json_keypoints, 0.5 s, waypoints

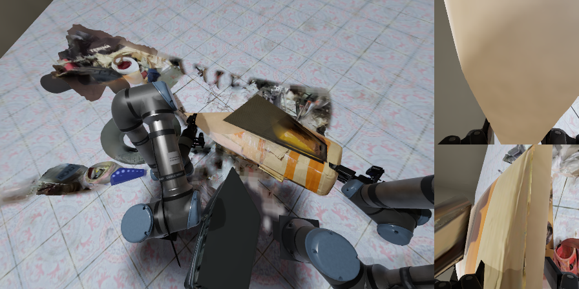R 324 -439 267, 59 75 -32, -3 -37 -93, 68. L 544 243 254, 97 -8 -23, -23 1 -97, 54. Camera 84 5 1017, 37 11 -92, 12 -99 -7
{"right": {"points": [253.5, -528.7, 305.1, 325.1, -423.0, 307.9, 322.4, -455.3, 226.4]}, "left": {"points": [427.7, 252.9, 281.0, 535.7, 243.0, 217.5, 552.6, 242.4, 289.8]}}

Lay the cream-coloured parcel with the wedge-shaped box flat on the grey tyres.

{"right": {"points": [311.6, -357.0, 349.5, 371.7, -251.5, 334.2, 371.9, -268.7, 289.9]}, "left": {"points": [397.4, 439.0, 332.3, 510.0, 441.4, 287.5, 518.1, 441.6, 321.4]}}
